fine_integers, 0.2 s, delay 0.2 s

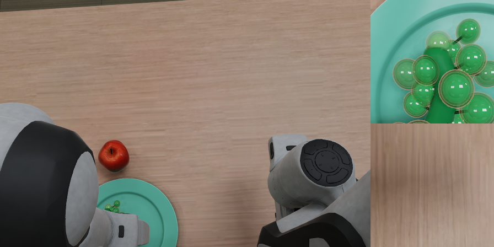R 318 -153 128, 0 0 -100, 100 0 0, 77. L 253 214 51, 0 0 -100, -3 -100 0, 59. Camera 208 41 915, 32 -1 -95, -4 -100 0
31784,-15340,12836,-22216,-22187,-45,7690,25328,21425,5059,31374,-445,-72,5894

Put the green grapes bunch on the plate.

31791,-15349,12828,-22185,-22212,-27,7800,26128,21302,2747,31465,-25,-79,5410
